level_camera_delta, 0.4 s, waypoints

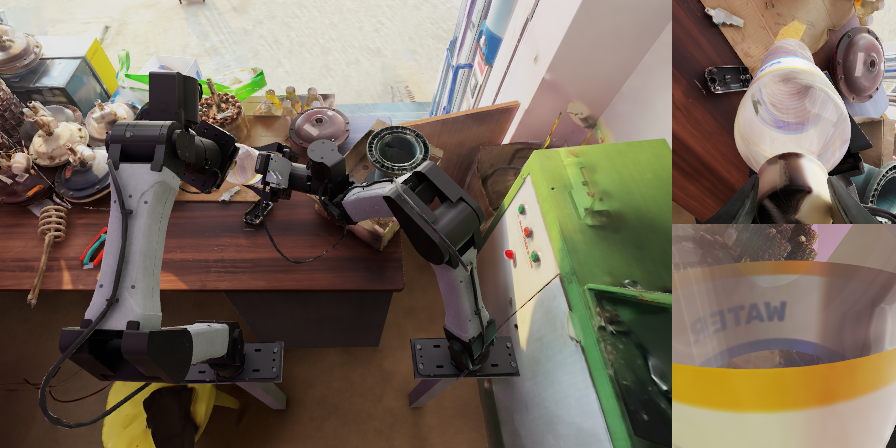R -196 667 539, -95 4 30, 22 -56 80, 76. L -211 556 464, 11 82 57, 50 -54 68, 32. Camera 852, -2 86 51, 100 2 0

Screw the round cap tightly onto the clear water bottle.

R499501499499498500459 L498508501506563545468
